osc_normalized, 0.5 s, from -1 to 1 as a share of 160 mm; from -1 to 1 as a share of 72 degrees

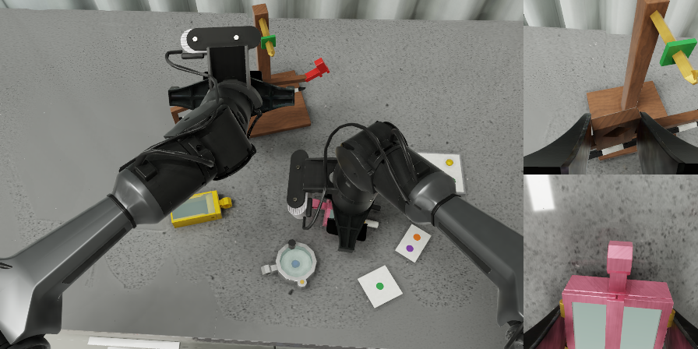R 305 -83 31, 12 2 -99, 99 -11 12, 62. L 416 76 187, 79 3 -61, 4 -100 1, 30. Camera -1 -5 715, 46 7 -88, 6 -100 -4

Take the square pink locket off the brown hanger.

[0.014, 0.009, 0.010, 0.006, -0.010, 0.003, -0.50, -0.065, 0.007, 0.022, 0.002, 0.007, -0.011, 1.00]
